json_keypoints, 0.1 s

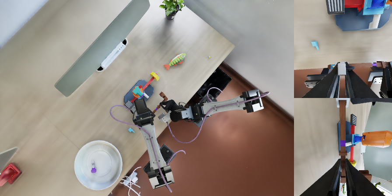R 217 -59 117, 73 20 -65, 67 -3 74, 10. L 242 66 134, 2 -3 -100, -6 -100 3, 10. Camera 240 50 1176, 7 -7 -100, -75 -66 0
{"right": {"points": [129.5, -83.2, 194.7, 207.4, -58.6, 105.7, 227.2, -59.4, 127.6]}, "left": {"points": [240.7, 69.4, 253.5, 241.7, 50.9, 134.0, 243.3, 80.8, 133.1]}}

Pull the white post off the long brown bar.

{"right": {"points": [129.4, -83.9, 193.6, 210.5, -61.5, 107.5, 224.0, -62.0, 122.3]}, "left": {"points": [240.6, 69.6, 253.7, 241.3, 44.9, 134.3, 243.6, 87.7, 133.2]}}
